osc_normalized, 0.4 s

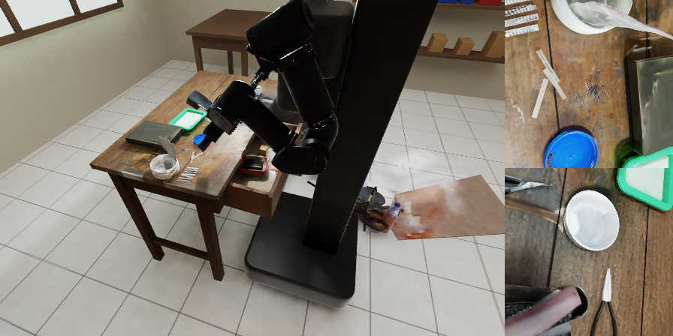R 250 -270 111, 55 21 -81, 18 -98 -12, 86. L 262 199 109, 54 -16 -83, -14 -99 10, 87. Camera -142 873 687, 24 -70 -68, -95 -32 -1

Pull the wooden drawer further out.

[-0.462, 0.251, -0.256, 0.041, 0.320, -0.072, -0.29, -0.492, -0.143, -0.246, -0.064, 0.392, 0.008, -0.22]
